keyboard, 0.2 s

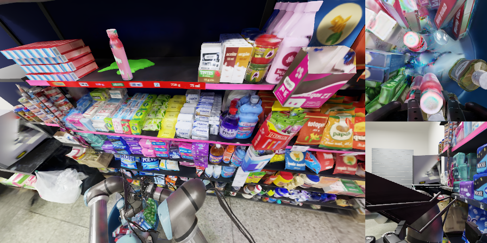R -411 875 277, -96 0 30, 30 0 96, 87. L -648 1534 235, 0 100 0, -91 0 42, 33. Camera 1773, -6 70 71, 100 8 0

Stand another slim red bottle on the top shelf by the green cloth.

L> d1 r12 x33
